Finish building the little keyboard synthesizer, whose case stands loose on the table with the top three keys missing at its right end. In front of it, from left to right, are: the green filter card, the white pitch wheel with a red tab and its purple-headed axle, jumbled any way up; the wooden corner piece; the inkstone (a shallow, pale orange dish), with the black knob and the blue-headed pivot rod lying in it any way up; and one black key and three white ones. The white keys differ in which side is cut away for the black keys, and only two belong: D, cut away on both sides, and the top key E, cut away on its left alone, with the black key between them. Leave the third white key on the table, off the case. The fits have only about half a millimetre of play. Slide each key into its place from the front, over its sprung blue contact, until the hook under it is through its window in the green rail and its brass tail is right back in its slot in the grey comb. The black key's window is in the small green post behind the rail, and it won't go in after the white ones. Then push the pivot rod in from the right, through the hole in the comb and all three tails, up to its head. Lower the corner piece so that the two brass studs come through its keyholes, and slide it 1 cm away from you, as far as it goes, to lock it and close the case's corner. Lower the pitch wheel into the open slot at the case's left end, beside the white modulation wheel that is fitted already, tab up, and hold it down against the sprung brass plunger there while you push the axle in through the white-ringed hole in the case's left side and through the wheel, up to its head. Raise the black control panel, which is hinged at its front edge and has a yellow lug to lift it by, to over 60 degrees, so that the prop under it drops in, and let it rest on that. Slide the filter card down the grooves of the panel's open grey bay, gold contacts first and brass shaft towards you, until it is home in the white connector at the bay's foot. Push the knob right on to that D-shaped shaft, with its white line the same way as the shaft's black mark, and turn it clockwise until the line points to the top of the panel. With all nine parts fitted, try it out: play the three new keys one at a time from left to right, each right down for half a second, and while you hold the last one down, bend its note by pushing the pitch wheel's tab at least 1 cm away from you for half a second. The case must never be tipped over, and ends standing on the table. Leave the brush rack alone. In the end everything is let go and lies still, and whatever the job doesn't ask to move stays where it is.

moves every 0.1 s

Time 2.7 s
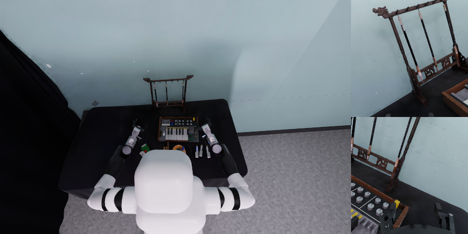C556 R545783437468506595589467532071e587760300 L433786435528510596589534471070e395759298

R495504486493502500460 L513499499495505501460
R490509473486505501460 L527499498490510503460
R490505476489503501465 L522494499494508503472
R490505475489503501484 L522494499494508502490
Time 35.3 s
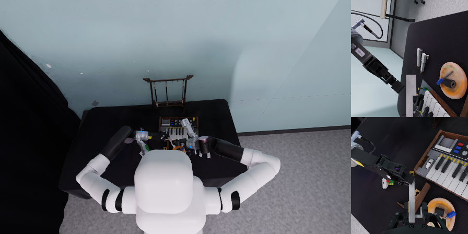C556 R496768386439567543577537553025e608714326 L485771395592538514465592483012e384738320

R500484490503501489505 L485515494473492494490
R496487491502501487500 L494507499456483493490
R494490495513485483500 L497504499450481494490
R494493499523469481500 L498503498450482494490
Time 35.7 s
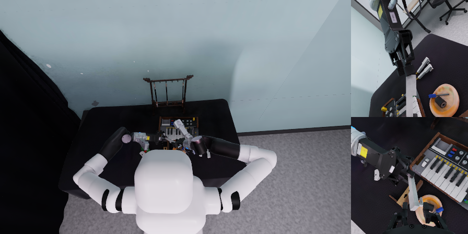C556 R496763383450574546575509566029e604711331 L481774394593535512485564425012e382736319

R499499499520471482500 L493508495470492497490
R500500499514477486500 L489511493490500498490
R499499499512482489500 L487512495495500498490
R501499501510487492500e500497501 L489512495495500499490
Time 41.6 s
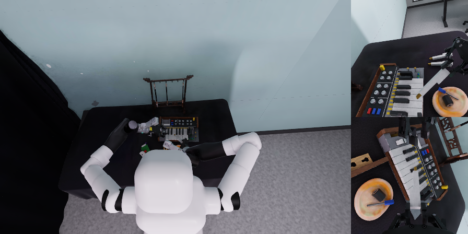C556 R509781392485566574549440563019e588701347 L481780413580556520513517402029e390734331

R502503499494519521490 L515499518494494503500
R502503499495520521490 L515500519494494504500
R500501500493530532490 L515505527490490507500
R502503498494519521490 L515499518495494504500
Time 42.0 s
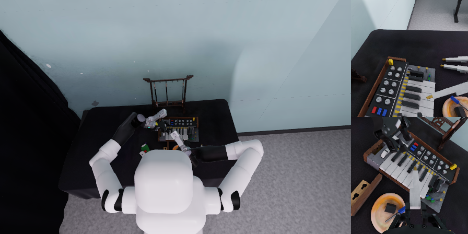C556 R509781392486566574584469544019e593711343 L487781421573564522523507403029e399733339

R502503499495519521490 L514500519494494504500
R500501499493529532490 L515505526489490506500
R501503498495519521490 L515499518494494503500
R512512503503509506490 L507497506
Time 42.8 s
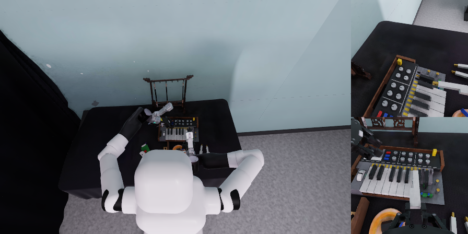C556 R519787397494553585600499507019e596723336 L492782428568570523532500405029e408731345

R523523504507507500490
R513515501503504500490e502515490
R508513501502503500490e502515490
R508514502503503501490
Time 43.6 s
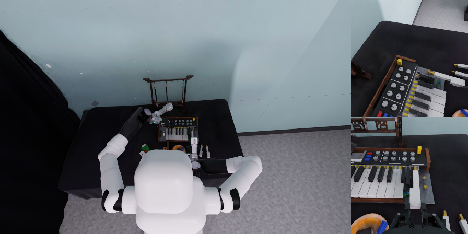C556 R527797399501544590600500499019e596731332 L492782428568570523532500405029e408731345

R504508500501501500490e501513490
R505507500
R502506501
R500504504
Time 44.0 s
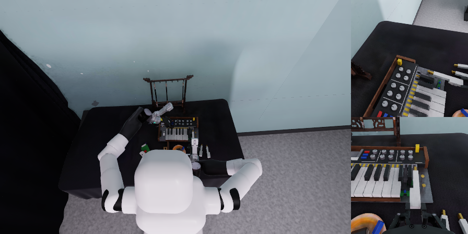C556 R528799399502543590600499498019e596734330 L492782428568570523532500405029e408731345

R499503502e499507495
Re500506495
R501502499
hold
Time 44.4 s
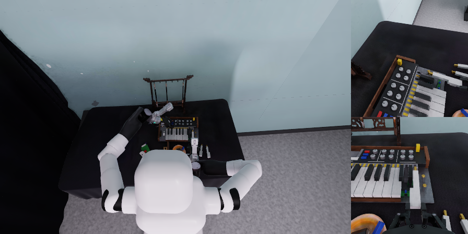C556 R528800399502543590600500498019e596736329 L492782428568570523532500405029e408731345

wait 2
R500506505
R500512509501501500490
R500514510
R499513509501500501490
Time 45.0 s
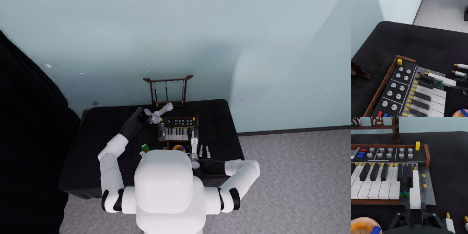C556 R528804403503542591600500497019e594737329 L492782428568570523532500405029e408731345

R500508506e499509493
R499505505e499509492
R500506505
R500503505
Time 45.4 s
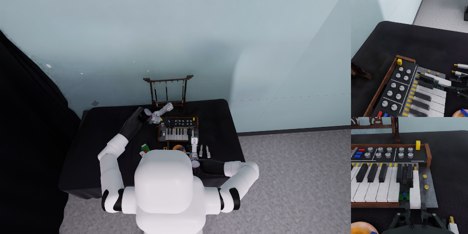C556 R528806405502542591600500497019e594740327 L492782428568570523532500405029e408731345

R500501502
R501500501
R502500501
R501500504e501504494
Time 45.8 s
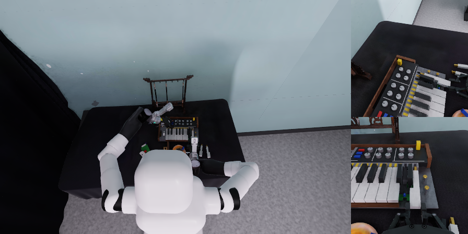C556 R528806406502542591600501497019e593740327 L492782428568570523532500405029e408731345

R500500507e500505495
R500501503
R500500504
R500500506
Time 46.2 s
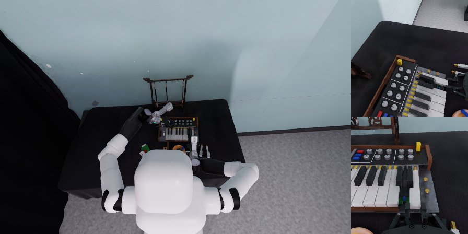C556 R528806408502542591600500497019e593741326 L492782428568570523532500405029e408731345

R500499505
R500499503
R500499502
R500499502
R500499502
R500499502
R500499502
R500499502
R500499501
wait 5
R500499501499500500514
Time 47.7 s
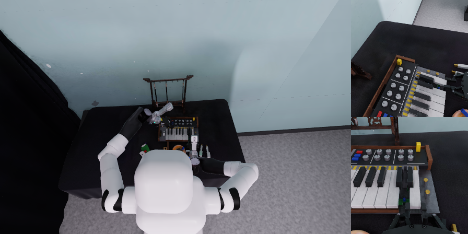C556 R528807409502542591600500497020e593741327 L492782428568570523532500405029e408731345

R500499501499500500508
R500499500500500500506
R500502497
R500503496
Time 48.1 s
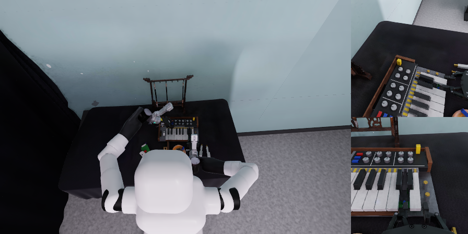C556 R528806410502542591600500497027e593741327 L492782428568570523532500405029e408731345

R500502497
R503496485497501500500
R505488473496501501500
R503489476497501501500
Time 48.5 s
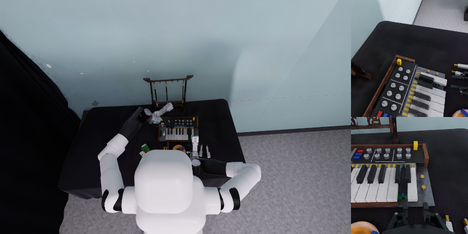C556 R530803403504545589600501496027e596739325 L492782428568570523532500405029e408731345

R508495475493503501500
R511497469489504501500e515497483
R513495470490504502500e515497481
R513497468489505503500
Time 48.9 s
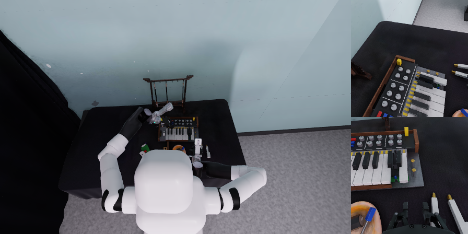C556 R534802391507558581599502490027e601737319 L492782428568570523532500405029e408731345

R513497470490505501500
R510495476492503501500
R507497482494502501500
R507498486495503501500
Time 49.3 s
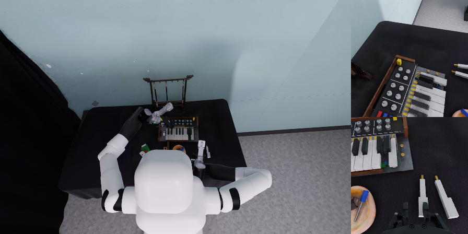C556 R538801381510567574599502484027e605734316 L492782428568570523532500405029e408731345

R505501487495502501500e504501490
R504501490497501501500e504502490
R504502491497502501500
R503501493497501500500
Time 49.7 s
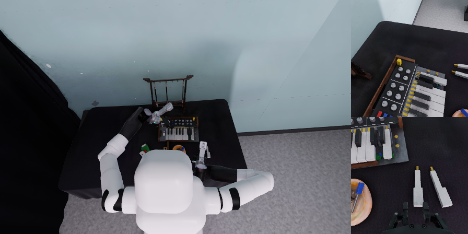C556 R539802377511571570598502482027e607734313 L492782428568570523532500405029e408731345

R503500494498501500500
R503500494498501500500
R503501493498501501500
R502500496
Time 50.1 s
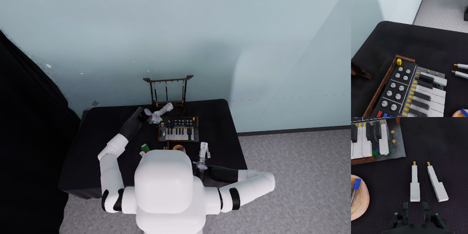C556 R541803374511573568598502481027e607734312 L492782428568570523532500405029e408731345

hold
hold
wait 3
R500505503499500499500
R501509505
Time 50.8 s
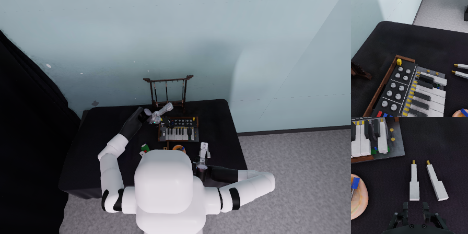C556 R541804374512574567598502481027e607734312 L492782428568570523532500405029e408731345

R501509506
R501507505501500498500
R500504503
R500505502
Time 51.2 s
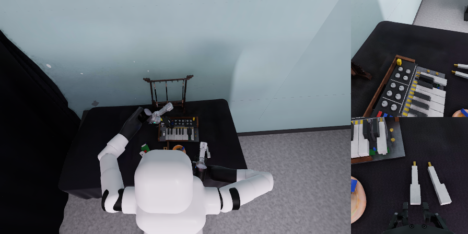C556 R541806376513573568598501481027e606735313 L492782428568570523532500405029e408731345

R501506504
R501507504
R501506504
R501504502
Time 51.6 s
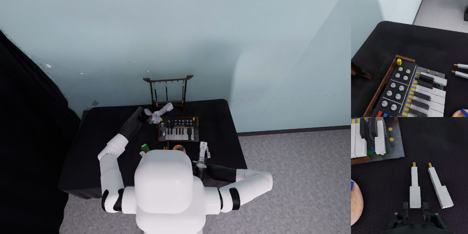C556 R541808378513573567598501481027e606736314 L492782428568570523532500405029e408731345

hold
hold
hold
R499500500499500500473
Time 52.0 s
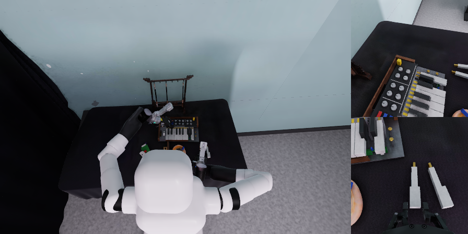C556 R541808378513573567598501481023e606736314 L492782428568570523532500405029e408731345

R500500500499500500473
R500499501500500500481
R500499501500500500481
R500499501500500500481
R500495501
R500491500
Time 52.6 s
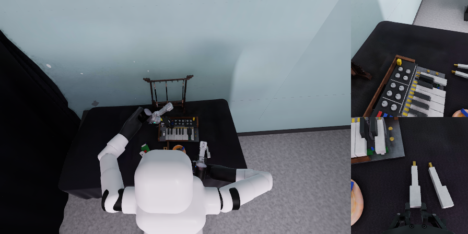C556 R541807378513573567598500481019e606735314 L492782428568570523532500405029e408731345

R497480505502499500490
R493472509503498500490
R484478518505496500490
R478488526507495500490
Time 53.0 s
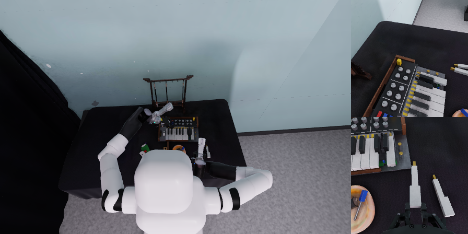C556 R537799383510569571599501485019e605735316 L492782428568570523532500405029e408731345

R478494524507495500490
R479495523507495500490
R480496521506495500490
R483496518505496500490e489511504
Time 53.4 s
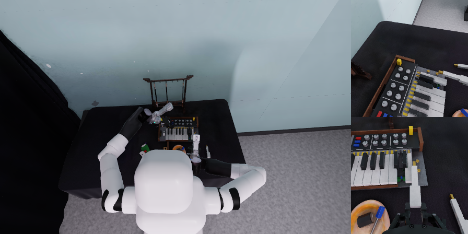C556 R529797393505562578600502492019e600738321 L492782428568570523532500405029e408731345

R486497514504497500490e491511501
R489504510502498500490
R492507508502498500490
R494506506
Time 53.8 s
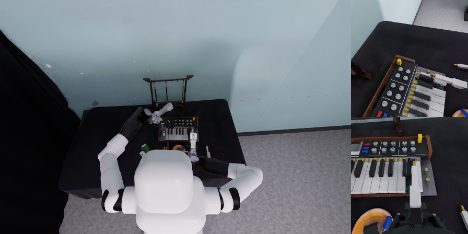C556 R525797398503558581600502495019e597741322 L492782428568570523532500405029e408731345

R495506504501499500490
R494505504
R495505503501499500490
R496503502e497507495
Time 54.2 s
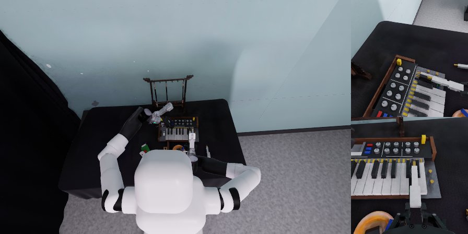C556 R523798400502557582600502497019e596742322 L492782428568570523532500405029e408731345

R499504502e498507494
R500506502
R500504501
hold
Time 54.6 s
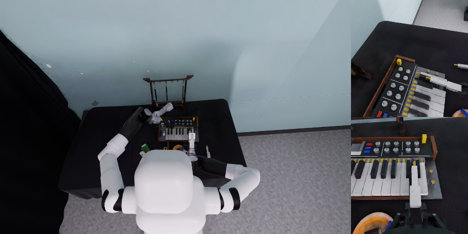C556 R523800400502557582600502497019e595744321 L492782428568570523532500405029e408731345

hold
hold
R499507504
R499513508501499500490
R500515509502499499490
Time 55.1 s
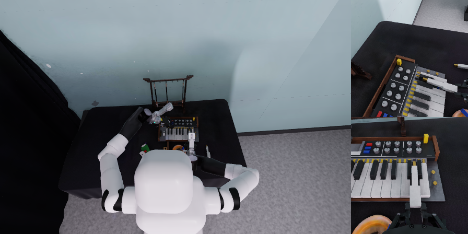C556 R523803403501556583600502498020e594745321 L492782428568570523532500405029e408731345

R501515506
R500512504
R500508505e496507496
R499505505501500500490e496507495
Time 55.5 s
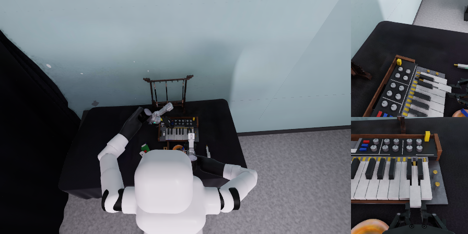C556 R523807405501555584600501498020e592747321 L492782428568570523532500405029e408731345

R499504504
R500503502
R501501501
R501500501
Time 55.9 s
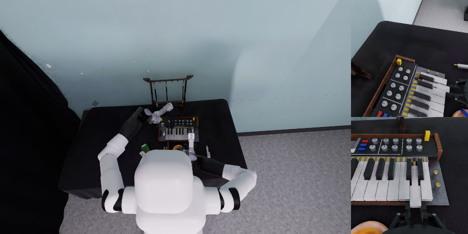C556 R523807406501555584600501498020e592747321 L492782428568570523532500405029e408731345

R502500501
R501500503
R500500506
R499499505
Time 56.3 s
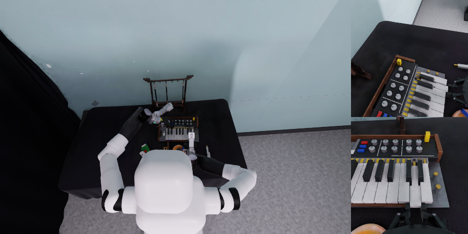C556 R523808407501555584600501498020e592747321 L492782428568570523532500405029e408731345

Re499503497
Re500503496
hold
hold
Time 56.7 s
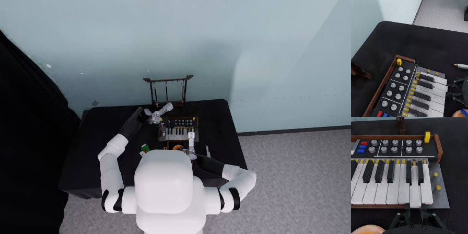C556 R523807408501555584600501498019e591748320 L492782428568570523532500405029e408731345

hold
R500500500500500500514
R500500500500500500508
R500500500500500500506
hold
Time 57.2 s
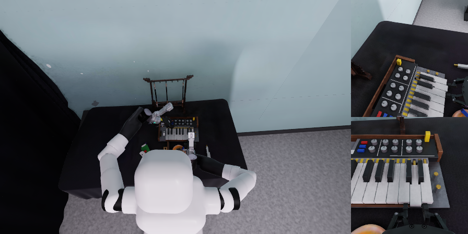C556 R523808407501555584600501498027e591748320 L492782428568570523532500405029e408731345

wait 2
R500499494
R500499489
R501502488
R501504495499500500479
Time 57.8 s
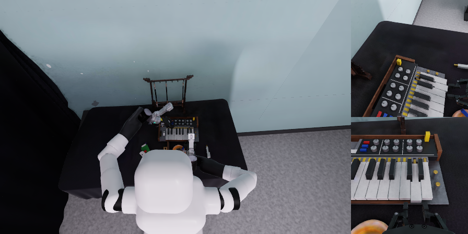C556 R523807405501554584600501498023e592748319 L492782428568570523532500405029e408731345

R501504501499500500479
R501503502499500500488
hold
R501502502e498504497
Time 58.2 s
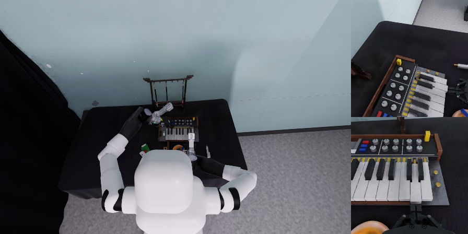C556 R523807406501554584600501498002e592748319 L492782428568570523532500405029e408731345

R501502505e497504497
R501503502
R500503503
R500503504
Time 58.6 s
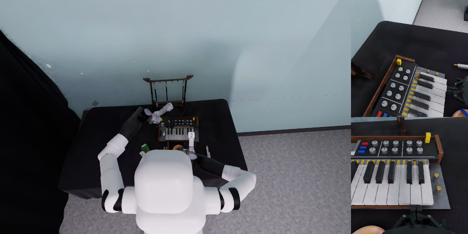C556 R523807408501555584600502498002e591749319 L492782428568570523532500405029e408731345

R501502504
R501501502
hold
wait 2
R500489495498500499500
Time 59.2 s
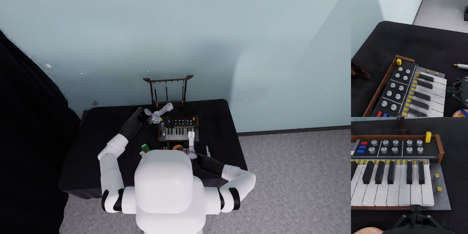C556 R523807408501556583600501498002e591749320 L492782428568570523532500405029e408731345

R499478488495499498500
R495482488490497497520
R493491491487496496519
R493493494486496496513
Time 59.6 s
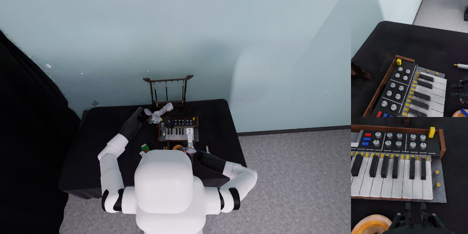C556 R522803404501569573600496502019e592746322 L492782428568570523532500405029e408731345

R492494495486495497500
R492494496486495497500e492498512
R493495495486496496500e490497514
R493496495486496496500
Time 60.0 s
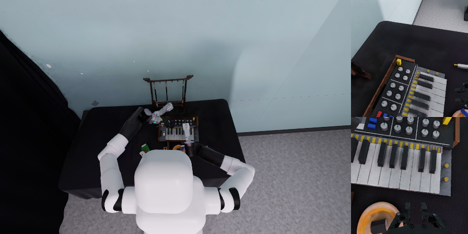C556 R518801401500583555599493511020e589744328 L492782428568570523532500405029e408731345

R493495496486495496500
R496496499493478487500
R499497502500460479500e504469522
R502501500501455475500e506462523
